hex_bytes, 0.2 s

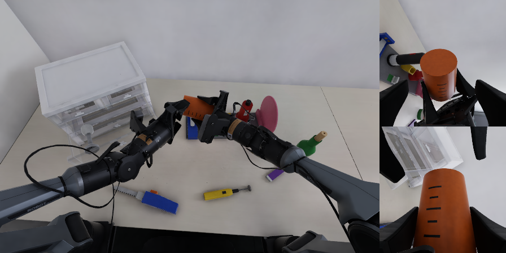R 31 466 355, -68 27 69, 26 -78 57, 67. L -26 443 315, 57 24 79, 27 -96 10, 93. Camera 709, 1 85 53, 100 -1 0

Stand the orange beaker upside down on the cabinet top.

7FF7FD802800800800BD68047FA7FC8008008000B8
